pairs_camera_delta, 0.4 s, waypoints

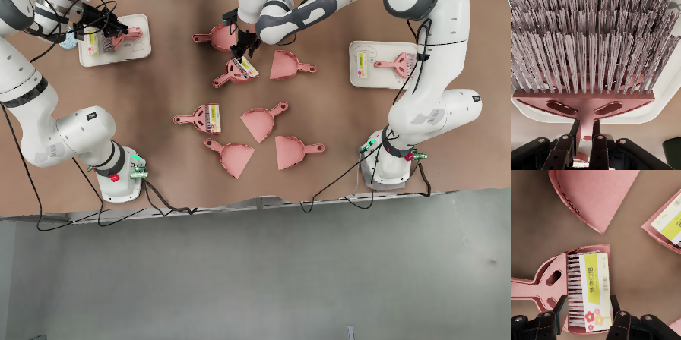R -43 -466 1225, -11 31 94, 80 -54 27, 51. L -557 -599 1261, 65 3 76, -21 -96 21, 18. Camera 1161, -1 -22 -98

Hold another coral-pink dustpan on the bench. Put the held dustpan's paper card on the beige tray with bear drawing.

R: rotation rx=+0.1 ry=+0.0 rz=-0.1 grip=-1 | L: position x=-7 y=-6 z=-12 rotation rx=-0.4 ry=-1.4 rz=+0.3 grip=+30
